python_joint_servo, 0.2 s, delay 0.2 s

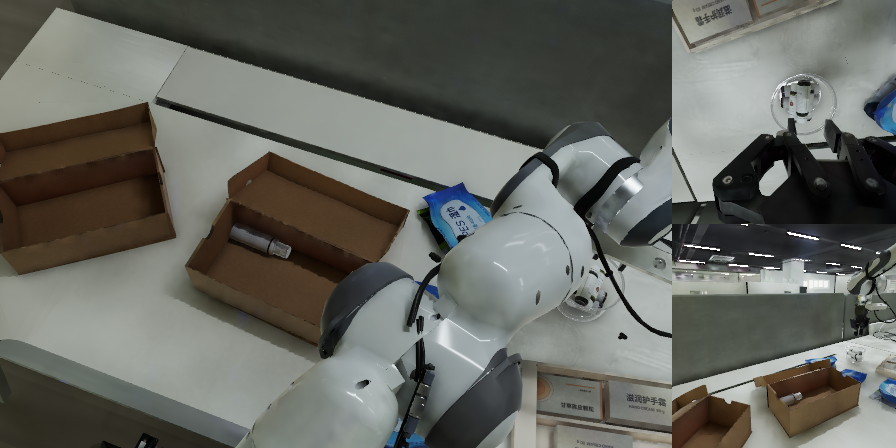R joints -29 53 -1 -65 3 119 -24, 675 -379 170, 2 0 -100, 14 99 0, 34. Camera -11 -160 1253, 47 17 -86, 34 -94 0
arm.servo_j([-0.499, 0.921, -0.025, -1.133, 0.052, 2.077, -0.413])
arm.gripper.move(0.034)

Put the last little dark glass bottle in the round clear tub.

arm.servo_j([-0.499, 0.878, -0.027, -1.190, 0.050, 2.066, -0.419])
